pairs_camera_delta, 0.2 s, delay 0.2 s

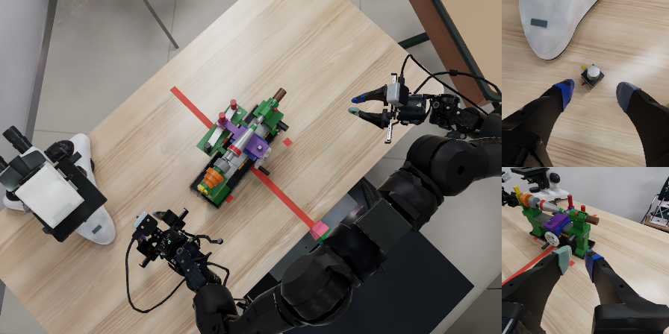R 237 -142 1250, -96 -8 26, 15 -96 24, 17. L -253 141 1328, -60 -30 74, 61 -77 18, 50. Camera 1402, 0 -23 -97

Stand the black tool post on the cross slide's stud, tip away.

R: position x=+0 y=+0 z=+1 rotation rx=+0.0 ry=+0.1 rz=-0.1 grip=+1 | L: position x=-8 y=-5 z=+9 rotation rx=+0.4 ry=+0.5 rz=+0.3 grip=-13
